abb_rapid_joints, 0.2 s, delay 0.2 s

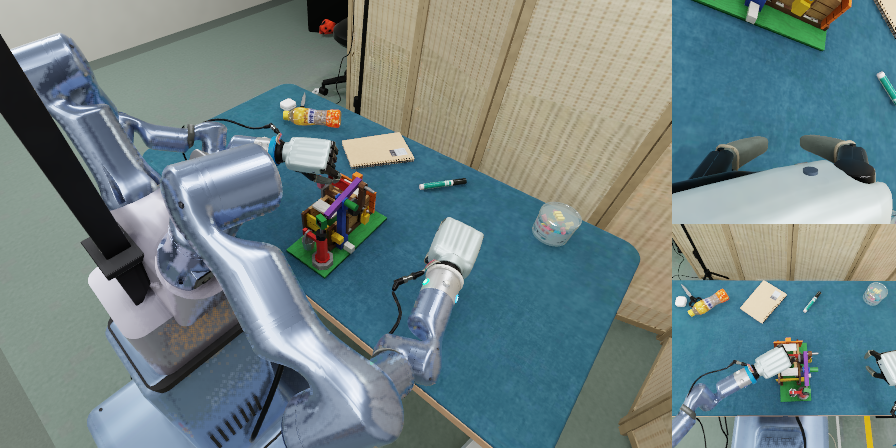R joints -11 -87 58 -82 -146 39 33, 378 -322 164, 29 50 -82, 89 18 42, 27, tips -6 71 133, -4 122 140, -12 86 85, -30 85 81, -49 91 78. L joints -21 -119 -63 -75 -158 36 -25, 388 -22 151, 40 -38 -83, 27 -82 50, 0, tips -8 84 129, -6 110 137, 5 86 86, 23 87 81, 41 93 79. Camera -130 -521 780, 49 47 -73, 68 -73 0
T_ROB_R: MoveAbsJ [-11.4,-87.4,58.3,-82.0,-145.6,38.6,32.5], vmax, fine, tool0;
T_ROB_R: g_MoveTo 27.5;
T_ROB_R: Set_thumb [-5.7,71.4,133.3];
T_ROB_R: Set_index [-4.2,121.9,140.2];
T_ROB_R: Set_middle [-12.1,86.0,85.1];
T_ROB_R: Set_ring [-30.1,85.5,80.6];
T_ROB_R: Set_little [-49.2,91.0,77.9];
T_ROB_L: MoveAbsJ [-20.6,-118.7,-62.8,-74.7,-157.9,36.5,-24.6], vmax, fine, tool0;
T_ROB_L: g_MoveTo 0.0;
T_ROB_L: Set_thumb [-8.2,84.4,128.7];
T_ROB_L: Set_index [-5.8,110.4,136.8];
T_ROB_L: Set_middle [4.7,86.0,85.6];
T_ROB_L: Set_ring [22.6,87.0,81.0];
T_ROB_L: Set_little [41.2,93.4,78.5];

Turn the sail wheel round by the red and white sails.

T_ROB_R: g_MoveTo 30.1;
T_ROB_R: Set_thumb [-5.7,71.6,133.2];
T_ROB_R: Set_index [-4.2,121.7,140.2];
T_ROB_R: Set_middle [-12.1,85.9,85.2];
T_ROB_L: MoveAbsJ [-29.1,-119.2,-67.8,-63.4,-160.0,41.4,-24.8], vmax, fine, tool0;
T_ROB_L: Set_thumb [-8.3,83.8,129.0];
T_ROB_L: Set_index [-5.8,109.8,136.5];
T_ROB_L: Set_ring [22.6,87.0,81.1];
